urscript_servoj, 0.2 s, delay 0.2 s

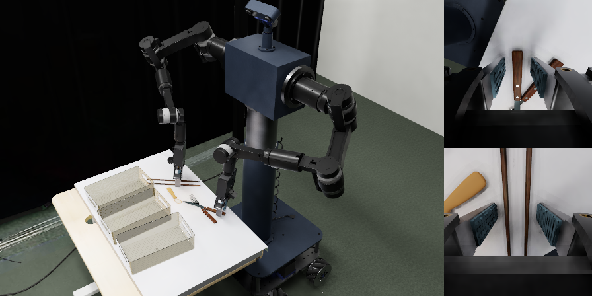R joints -26 63 -91 62 80 109, 389 -172 18, 6 -5 -100, -67 -74 0, 54. L joints 25 62 -95 114 -73 -7, 363 110 22, 6 -12 -99, 89 46 0, 36. Torso joints 189. Base. Camera 1209 1198 1280, -51 -65 -56, -79 62 0
servoj([-0.4494, 1.0968, -1.5801, 1.0878, 1.3977, 1.8951]) # right
rq_move(92) # right
servoj([0.4321, 1.0771, -1.6626, 1.9882, -1.2697, -0.1162]) # left
rq_move(147) # left
set_torso([0.189])
set_base([0.000, 0.000, 0.0000])

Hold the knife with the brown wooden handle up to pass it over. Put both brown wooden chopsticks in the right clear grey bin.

servoj([-0.4566, 1.0987, -1.5750, 1.0817, 1.3932, 1.8927]) # right
rq_move(84) # right
rq_move(143) # left
set_base([0.000, 0.000, 0.0001])
